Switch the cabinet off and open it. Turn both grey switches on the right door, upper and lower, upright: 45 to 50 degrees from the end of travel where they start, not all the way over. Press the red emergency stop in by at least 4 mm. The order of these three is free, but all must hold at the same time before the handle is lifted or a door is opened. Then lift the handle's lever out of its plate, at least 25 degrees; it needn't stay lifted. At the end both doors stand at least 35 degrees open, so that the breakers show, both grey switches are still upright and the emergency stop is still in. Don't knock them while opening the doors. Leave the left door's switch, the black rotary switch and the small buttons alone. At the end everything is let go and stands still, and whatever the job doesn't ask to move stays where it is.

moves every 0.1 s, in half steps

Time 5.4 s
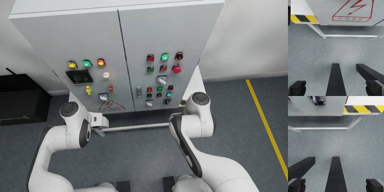C564 R553725314500600496600500510078e565636202 L428721304499600501599501511080e440636189

R498492508504498496460 L507510518502496506460
R495484516505496492460 L514522537507492512460
R492470529511494485470 L528544564513484519469
R488460539515492479491 L537568584516480525490
R485452547518492475509 L550594595522474527507
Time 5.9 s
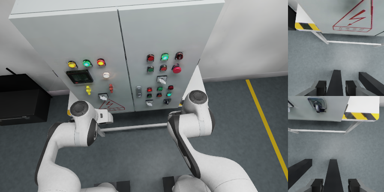C564 R552720317505600501599495513032e564636202 L432724313491599510598508518025e442634195

R483450551522490471500 L560614600528472524507
R481450553524490470500 L568624592533472518507
R481452553526490470500 L573626582537474512507
R481454551526490472500 L570612560536478502507
R481456551526490472500 L563598546534482496507
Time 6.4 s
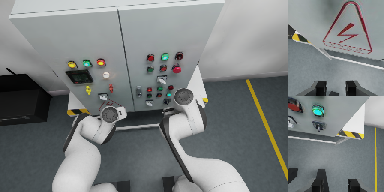C564 R548710326520596519595476519032e561636201 L445743328476592530593513535025e448630219

R481456549526490474500 L554578531530486492507
R479458547528488474500 L546562523527488490507
R479460543529488476500 L541548521523490489507
R477462542529488476500 L539538522521492489506
R476464538531488478500 L539534522523492487506
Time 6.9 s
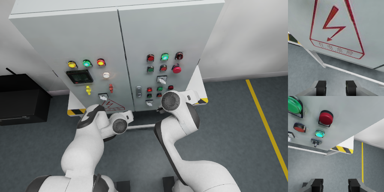C564 R543702334531587538589460522032e558636201 L452753331475586544591505542026e448631233

R476464536531488478500 L544534523523492485506
R476466534533488480500 L550536523527492482506
R476466530533488482500 L554540525531492484506
R474468526533486482500 L568544526539492480506
R475468522535486482500 L580546525545492477506
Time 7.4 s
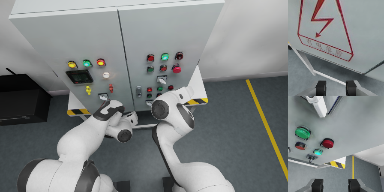C564 R537696340534576555582447522032e554637201 L459759333478579558590493544026e441632242

R475470518535486484500 L596544524552494473506
R477474513535486484500 L606542522558494468506
R477478511535486486500 L611534519560496466506
R477480509535486486500 L609528515560496464506
R476482505535486488500 L607518511558498464506
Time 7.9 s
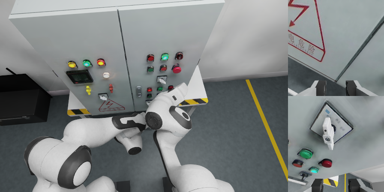C564 R529690345532559575574436519032e547639199 L477763338486551585585461537026e433639258

R476482503535486488500 L605510512558498464506
R476482503537486488500 L603496516556496464506
R476484501537486488500 L599488520556496466506
R478486499535488490500 L596476528552494469506
R482488497533488490500 L590466536550494469506
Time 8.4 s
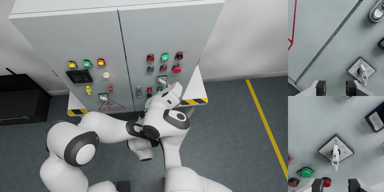C564 R522686348525540588569429513032e534644197 L496758341491517598574435518026e434649274

R488490495528492492500 L576466537540494473506
R494494494524494493500 L562470536533494478506e520558559
R500498492518498493500 L538486528521496485506e507546544
R503500492512500495500 L519500519511498489506
R507502492508502496500e469530490 L507510510504498494506
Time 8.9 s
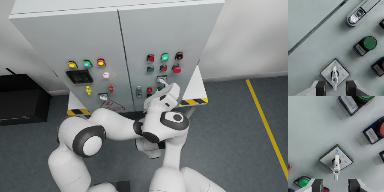C564 R520684348521530593566426508032e519652196 L505751345490501599567426508026e438655281

R507504492 L502512506502500496506
R506504494 L502510504502500496506
R506502496 L502508504502500496506
R506502496 L500508504502500496506
R506502496 L500508504502500496506
R506502496 L500508504502500498506
R506502496 L500508504502500498506
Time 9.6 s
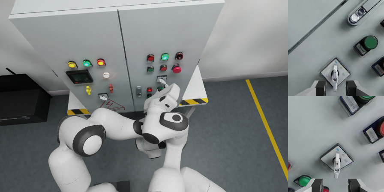C564 R520684348522529593566425508032e519653196 L505752346490501599567426508026e438656282

R506500496 L500508504502500498506
R506500496 L500508504502500498506
R506502498 L500508504502500498506
R504502498 L502508502502500498506
R504504498 L502508502502500498506
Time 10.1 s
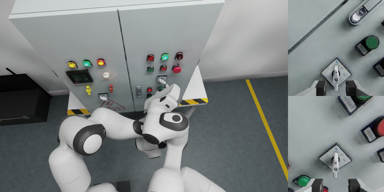C564 R521684347522528593566425507032e518654195 L505752346490501599567426507026e438656282

R502504498 L504504500500500498506
R502504498 L504502500500500498506
R502504498 L504500500500500498506
R502504498 L504498500502500498506
R502504498 L504500498502500498506
R502504498 L504500498500500500506
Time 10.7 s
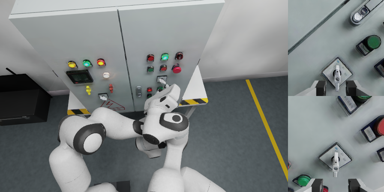C564 R521684347522528593566425507032e518654195 L505753346489501599566425508026e438657283

L504500498500500500506
L504500498500500500506
L504498498500500500506
L504498498500500500506
L504498498500500500506
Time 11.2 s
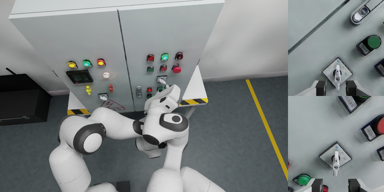C564 R521685347523528593566425506032e517655195 L505753346489501599566425508026e438657283

L504498498500500500506
R497498514 L503498514500500500506
R494496528 L502496528500500500506
R491494543 L499498542500500500506
R487492555 L499500552500502500506
R487490553 L499506550498502502506
R487492549 L501508544496504502506
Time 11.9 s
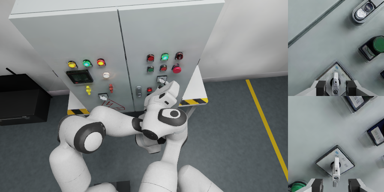C564 R521685352523527593565424506032e512656201 L504751352488498599565424506026e437658284

R488492535 L504508528494504502506
R489492523 L507506516494504502506
R489492515 L506504508494504504506
R489494513 L506504506496504504506
R491494511 L506504506496504504506
R491494511 L506504506496502504506
R491494511 L504504506496502504506
R491494511 L504504506496502504506
R491494511 L504504504496502504506
R491494511 L504504504496502504506
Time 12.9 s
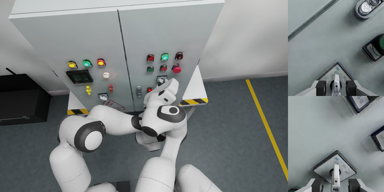C564 R520684355524527593565424505032e510656204 L504752355489499599564424507026e437659284

R493496510 L504504504496502504506
R497498508 L504504504496502504506
R500500504 L504504504496502504506
L504504504496502504506
L504502504496502502506
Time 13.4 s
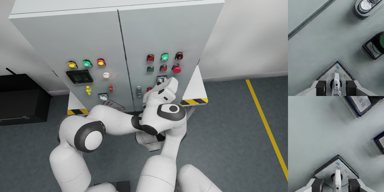C564 R519684356522528593566425507032e511654205 L504752356489500599565425507026e437659284

L502502504498502502506
L500500502498502502506
L500500502498502502506
L500500502498502500506
L500500502500500500506
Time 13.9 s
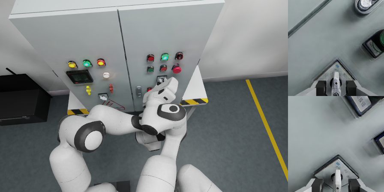C564 R519684356522528593566425507032e511654205 L505752356490500599566425507026e437659284

L498500500500500500506
L498500500500500500506
R502498500500502498495 L498500500500500500495
R502498500500502498495 L498500500500500500495
R502498500500502498491 L498500500500500500495
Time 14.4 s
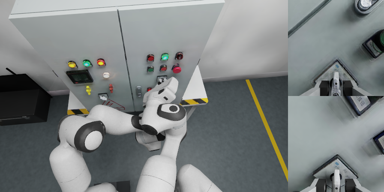C564 R519684356522528593566425506024e511654205 L505752356489500599566425507018e437659284

R500498500500500500491 L498500500500500500492
R500500500500500500495 L498500500500500500495
R500498500500500500495 L498500500500500500493
R500500500498500506493 L498498500498500508495
R500500500499500514495 L498498500499500514495
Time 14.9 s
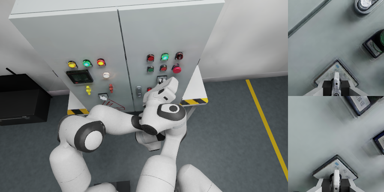C564 R519684356523528593566425506012e511653205 L505752356489500599567426507012e437659284

R500500500496500528495 L498500500498500528495
R498500500495500542495 L498500500496500538506
R498500500493500557506 L498500500495500548500e537474478
R498500500492500565500 L498500500493500555500e544470473
R498500500492498571500 L498500500492500559500
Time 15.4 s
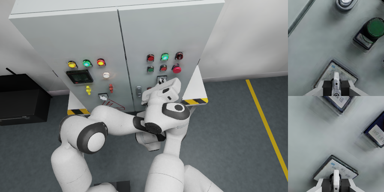C564 R519684356516534593581442507012e518648206 L505752356490499600583445507012e440657283

R498500500492498573500 L498500500492498559500
R496500500492498573500 L498500500490498559500
R496500500492498571500 L498500500490496561500
R496500500492498567500 L498500500491496557500
R496500498494498564500 L498500500491496553500
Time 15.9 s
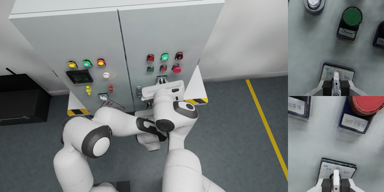C564 R519684356501541591597478509012e529640210 L505752356491498600598480509012e444655280

R496500498493498555500 L498500500493496543500e531482476
R496500498495498544500 L498500500492496535500e529482478
R496500498496498530500 L498500500493496522500
R496500498497498522500 L498502500493496512500
R496500498499500514500 L498502500494496506500
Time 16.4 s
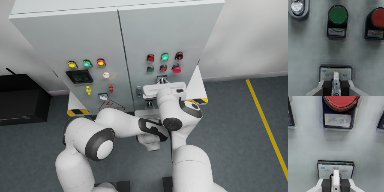C564 R519684356493542590599496510012e535637212 L505753356491498600600497509012e447654279

R496500498499500512500 L498502500494496504500
R496500498501500510500 L498500500494496502500
R496500498501500510500 L498502500494496502500
R496500498501500510500 L498502500494496500500
R496500498501500510500 L498500500496496500500
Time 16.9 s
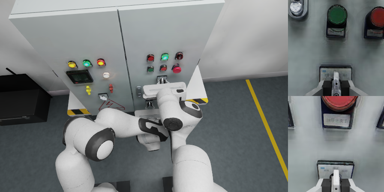C564 R519684356492542590600498509012e535637212 L505753356491498600600498509012e447653278

R496500498500500508500 L498500500496496500500
R496500498500498506500 L498500500496496500500
R496500498 L498500500496496500500
R496500498 L498500500496496500500
R496500498
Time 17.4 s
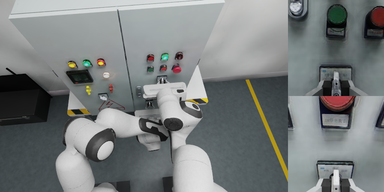C564 R519684356492542590600499509012e535637212 L505753356491499600600498509012e447653278

R496500498
R496500498
R496500498
R496500498
R496500498
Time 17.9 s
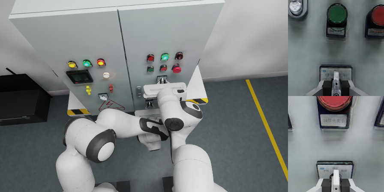C564 R519684356491542590600501509012e535637213 L505753356490500599599498510012e448653277

R496500498
R498500500500500500514 L498500500500500500521
R500500500500500500511 L500500500500500500521
R502502500500500500507 L500500500500500500517
R506504502
